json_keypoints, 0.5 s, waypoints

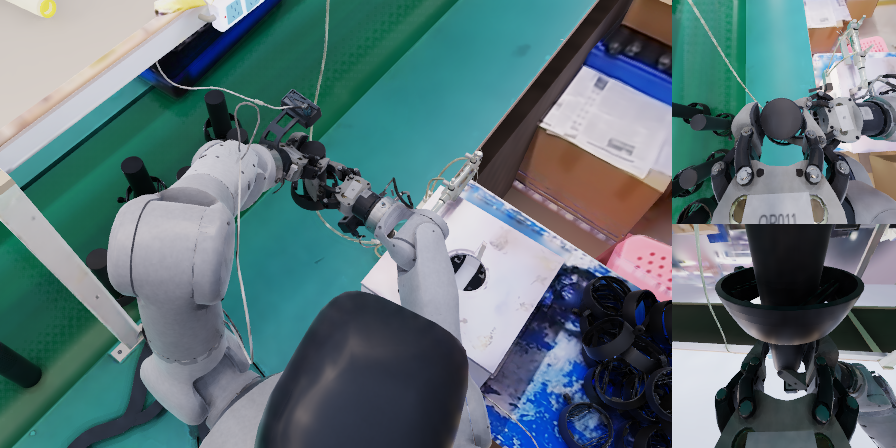R 432 377 268, 2 100 0, -100 2 0, 48. L 438 382 311, 82 -4 -58, -5 -100 0, 52. Camera -63 -61 1164, 41 32 -86, 62 -79 0
{"right": {"points": [430.2, 256.9, 267.2, 466.2, 376.3, 267.5, 398.1, 377.4, 267.7]}, "left": {"points": [339.7, 386.4, 379.7, 436.0, 345.9, 310.6, 439.4, 418.2, 310.8]}}

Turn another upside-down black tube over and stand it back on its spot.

{"right": {"points": [429.9, 256.5, 269.1, 483.7, 375.8, 269.6, 379.3, 377.2, 269.9]}, "left": {"points": [339.7, 387.2, 379.9, 437.1, 367.4, 310.9, 438.5, 398.9, 311.0]}}
